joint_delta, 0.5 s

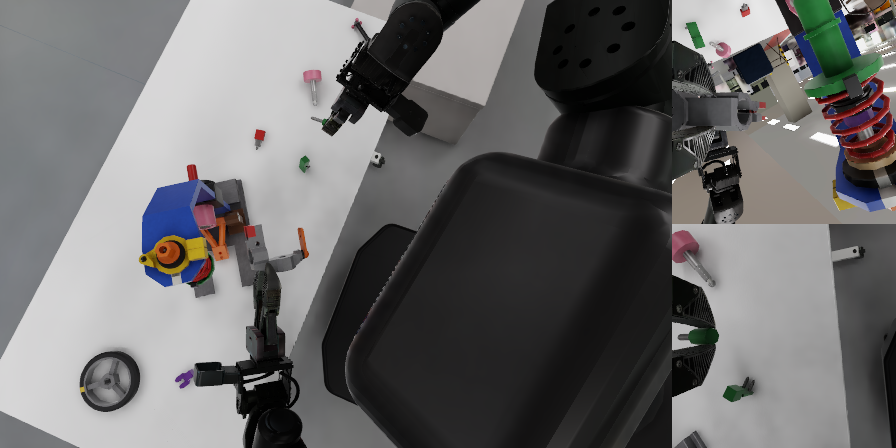R joints -44 -83 87 -118 71 -14 33, 313 -327 107, 32 9 -94, 8 99 12, 16. L joints 4 27 -32 -76 67 12 -63, 303 11 175, 33 -92 21, -50 2 87, 26. Camera 161 16 958, 7 -16 -98, -93 -38 0

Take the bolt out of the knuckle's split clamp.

R567535546553632623474484 L500500500500500500500474
